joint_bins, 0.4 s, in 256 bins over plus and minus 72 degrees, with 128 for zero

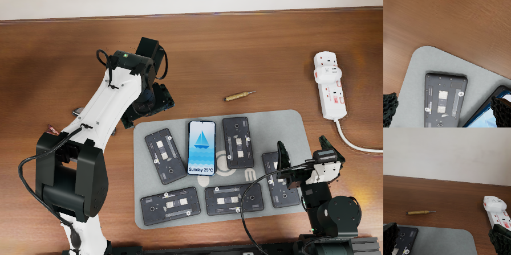R joints -3 2 1 -4 -7 -4, 244 -236 175, 99 10 -9, 10 -99 6, 88. L joints -19 115 94 -68 -1 -43, 366 130 94, 1 0 -100, 42 -91 1, 86. Camera 35 20 886, 34 0 -94, -3 -100 -1

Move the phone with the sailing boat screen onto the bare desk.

128 128 128 128 128 128 255 103 132 135 125 128 133 255
